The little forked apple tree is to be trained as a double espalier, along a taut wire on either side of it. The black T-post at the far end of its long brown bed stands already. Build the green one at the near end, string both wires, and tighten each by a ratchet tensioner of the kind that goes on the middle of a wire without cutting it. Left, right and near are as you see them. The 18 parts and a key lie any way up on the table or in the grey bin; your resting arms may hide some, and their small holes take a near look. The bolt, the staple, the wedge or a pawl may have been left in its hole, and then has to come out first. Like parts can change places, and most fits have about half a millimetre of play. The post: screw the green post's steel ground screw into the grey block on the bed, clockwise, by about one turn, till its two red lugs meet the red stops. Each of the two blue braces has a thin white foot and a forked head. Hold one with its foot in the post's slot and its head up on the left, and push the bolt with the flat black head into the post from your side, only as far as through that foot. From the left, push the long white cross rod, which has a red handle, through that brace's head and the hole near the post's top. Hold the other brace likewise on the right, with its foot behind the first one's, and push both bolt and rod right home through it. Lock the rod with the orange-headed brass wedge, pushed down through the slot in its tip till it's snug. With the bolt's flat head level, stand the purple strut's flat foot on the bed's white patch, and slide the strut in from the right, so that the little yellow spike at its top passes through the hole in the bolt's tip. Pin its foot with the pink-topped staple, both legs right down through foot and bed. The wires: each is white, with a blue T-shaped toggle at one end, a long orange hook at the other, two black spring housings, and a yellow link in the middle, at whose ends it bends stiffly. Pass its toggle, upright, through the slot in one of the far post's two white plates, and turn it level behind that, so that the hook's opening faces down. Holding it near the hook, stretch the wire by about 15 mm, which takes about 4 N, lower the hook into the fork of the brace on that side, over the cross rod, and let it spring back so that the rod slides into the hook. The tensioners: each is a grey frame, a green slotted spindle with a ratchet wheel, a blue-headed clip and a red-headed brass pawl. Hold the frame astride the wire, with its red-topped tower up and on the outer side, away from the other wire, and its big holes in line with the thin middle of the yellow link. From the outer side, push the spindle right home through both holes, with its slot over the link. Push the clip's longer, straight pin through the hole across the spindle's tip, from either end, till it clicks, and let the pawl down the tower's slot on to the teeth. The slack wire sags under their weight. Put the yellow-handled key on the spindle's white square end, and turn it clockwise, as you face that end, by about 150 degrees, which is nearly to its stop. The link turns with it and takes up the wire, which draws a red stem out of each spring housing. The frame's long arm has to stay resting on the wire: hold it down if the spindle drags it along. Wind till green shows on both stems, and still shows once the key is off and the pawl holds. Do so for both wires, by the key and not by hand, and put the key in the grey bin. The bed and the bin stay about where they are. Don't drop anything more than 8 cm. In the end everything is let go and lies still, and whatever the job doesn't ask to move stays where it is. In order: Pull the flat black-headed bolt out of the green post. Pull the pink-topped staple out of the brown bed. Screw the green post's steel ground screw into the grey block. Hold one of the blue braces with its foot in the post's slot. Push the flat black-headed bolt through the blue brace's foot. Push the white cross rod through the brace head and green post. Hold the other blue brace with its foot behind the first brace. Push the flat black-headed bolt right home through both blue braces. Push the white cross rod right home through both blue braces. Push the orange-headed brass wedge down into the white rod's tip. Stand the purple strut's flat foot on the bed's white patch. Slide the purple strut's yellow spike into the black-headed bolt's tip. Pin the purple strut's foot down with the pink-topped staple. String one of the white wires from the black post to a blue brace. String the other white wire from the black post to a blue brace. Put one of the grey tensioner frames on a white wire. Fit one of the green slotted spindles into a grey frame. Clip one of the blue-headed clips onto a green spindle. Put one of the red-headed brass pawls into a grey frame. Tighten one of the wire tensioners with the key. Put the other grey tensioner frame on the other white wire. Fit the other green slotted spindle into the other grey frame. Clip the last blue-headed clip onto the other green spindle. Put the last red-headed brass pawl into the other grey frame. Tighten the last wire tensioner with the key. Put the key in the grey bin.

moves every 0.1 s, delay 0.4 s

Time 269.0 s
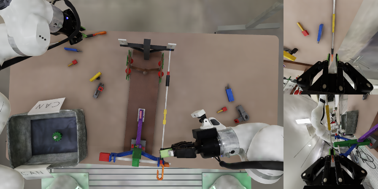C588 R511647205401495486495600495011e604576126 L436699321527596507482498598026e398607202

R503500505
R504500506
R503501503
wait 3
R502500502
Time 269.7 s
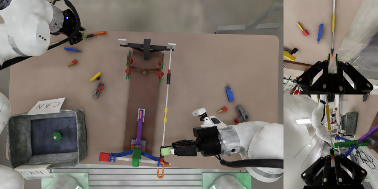C588 R511647207401495486495600495011e604576127 L436699321527596507482498598026e398607202

R502500505
R502500507
R501501507
R501500504
hold
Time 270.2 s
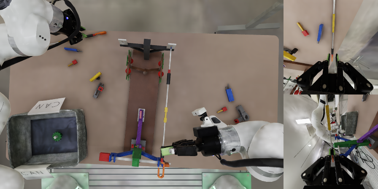C588 R512647208401495486495600495011e604576128 L436699321527596507482498598026e398607202

hold
hold
hold
R501500503
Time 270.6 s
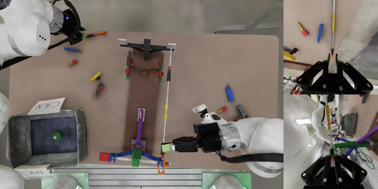C588 R512648209401495486495600495011e603575130 L436699321527596507482498598026e398607202

R501500507
R500500506499499493490
R498501503498499486490
R497499500499499482490
R497497499498500482490
R499502500498500482490
R499502501499499482490
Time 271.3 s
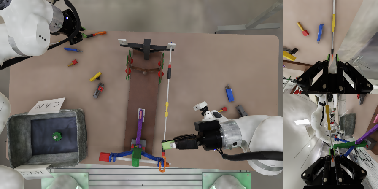C588 R512648211401507485508599493011e603576127 L436699321527596507482498598026e398607202

R499501500499499481490
R499500501498499481490
R499500501498499482490
R500501501498499482490
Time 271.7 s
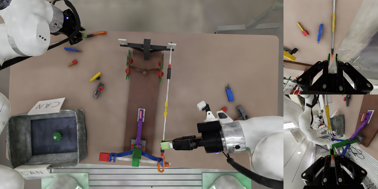C588 R512648211407532483533594490011e604577119 L436699321527596507482498598026e398607202

R500501501498499482490
R499500501499499482490
R499500502499498482490
R500501502498498481490
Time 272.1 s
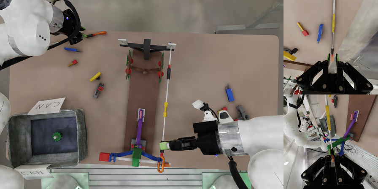C588 R512648211417552480554583488011e603577116 L436699321527596507482498598026e398607202

R499501501498499481490
R499500501498499482490
R499500500498499482490
R500500502498498482490
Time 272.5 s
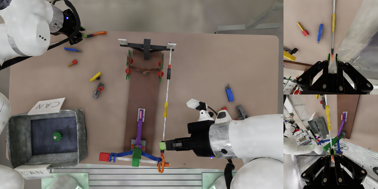C588 R512649211434571477575565487011e600577117 L436699321527596507482498598026e398607202

R499499502498498482490
R499499501498498482490
R498499501498499482490
R498499502498499482490
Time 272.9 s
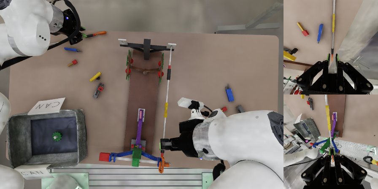C588 R513649211455585473589543487011e596576123 L436699321527596507482498598026e398607202

R498499501498498483490
R499499501499498484490
R498500497500499491490
R497501493
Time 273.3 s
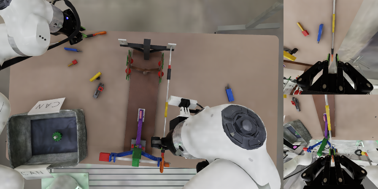C588 R513649211480593469598517488011e592576132 L436699321527596507482498598026e398607202

R498501490
R497502491
R496502490
R496502490501500501490
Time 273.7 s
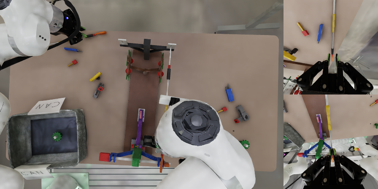C588 R513649210494594467599502489011e589576138 L436699321527596507482498598026e398607202

R496502489
R497501489
R497501492
R497500495
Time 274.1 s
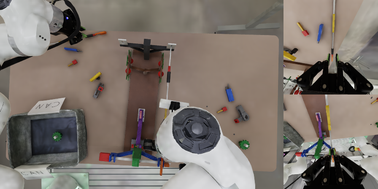C588 R513650208494595469599503489011e590576135 L436699321527596507482498598026e398607202

R497500496
R497500496
R498500497
R498500498
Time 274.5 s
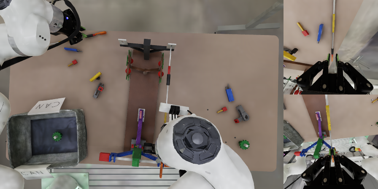C588 R513650206494595469599503489011e590576133 L436699321527596507482498598026e398607202

R499500498
hold
hold
hold
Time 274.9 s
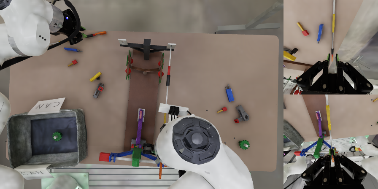C588 R512650206493595469599504489011e590576133 L436699321527596507482498598026e398607202

hold
R500503501501500500490
R501506501502500501490
R501509501503500501490
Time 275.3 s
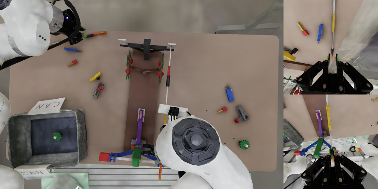C588 R512650205493595469599504489011e591576132 L436699321527596507482498598026e398607202

R501510500503500500490
R500506500
R501505500502500500490
R501505501503500500490
R501506500
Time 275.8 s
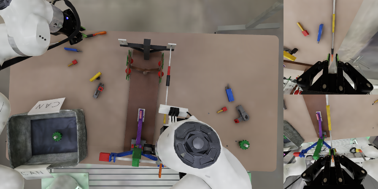C588 R512654205492596472599505490011e591576131 L436699321527596507482498598026e398607202

R500507500502500499490
R499509501502500499490
R499509501
R498508500
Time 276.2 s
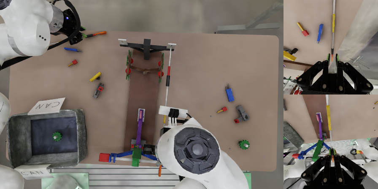C588 R512655205493596475599505490011e591576129 L436699321527596507482498598026e398607202

R498506500
R498506500
R498506500
R498506500
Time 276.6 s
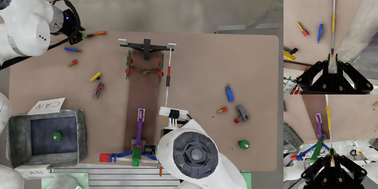C588 R513656205493597476599504490011e591576129 L436699321527596507482498598026e398607202

R498506500
R498506500
R498506500
R498506500
R498506500
R498506500
R498506500
R498506500
R498504501
R498503502
R498501502
R498499503
R498499503
R498500502
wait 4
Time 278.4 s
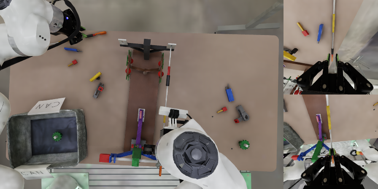C588 R513655206493597476599505490011e591576129 L436699321527596507482498598026e398607202

hold
hold
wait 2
R500501499
R500501498
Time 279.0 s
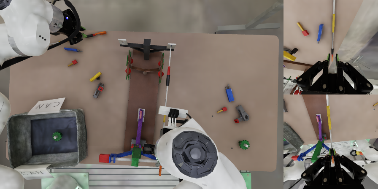C588 R512655206494597476599504490011e591576129 L436699321527596507482498598026e398607202

R500501497
R500501496
R500498497
R500496498
R500494499
R501493499
R501494499
R501497499
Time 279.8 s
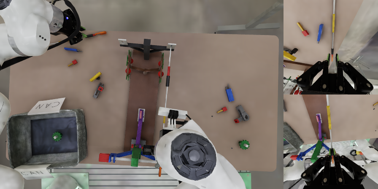C588 R512655205494597476599504490011e591576129 L436699321527596507482498598026e398607202

R502498499
R502498499
R502498499
R502498499
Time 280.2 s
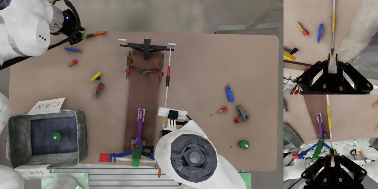C588 R512654205494597476599504490011e591576129 L436699321527596507482498598026e398607202

hold
hold
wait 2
R501500502502500501490
R501500504503500502490
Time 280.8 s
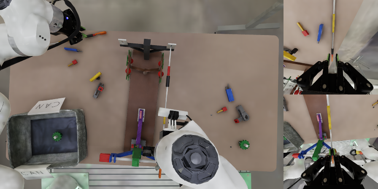C588 R512653205493597476599504490011e592576128 L436699321527596507482498598026e398607202

R501502504503500502490
R501504503502500501490
R500506503502500501490
R500506502503500500490
R500506501503500500490
R499506501
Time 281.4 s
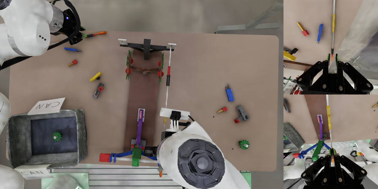C588 R513654206492597479599506490011e592576126 L436699321527596507482498598026e398607202

R499506502503500500490
R499506502
R499504501
hold
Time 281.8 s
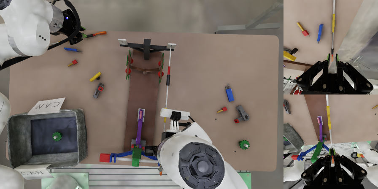C588 R513656206491598482599507491011e592576125 L436699321527596507482498598026e398607202

hold
hold
R500500504
R500500506501500499490
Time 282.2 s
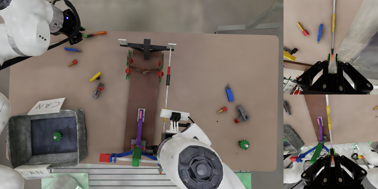C588 R513658206491598483599507491011e592576124 L436699321527596507482498598026e398607202

R500500508
R500499509
R501499509
R501499509499500499490
R502499509
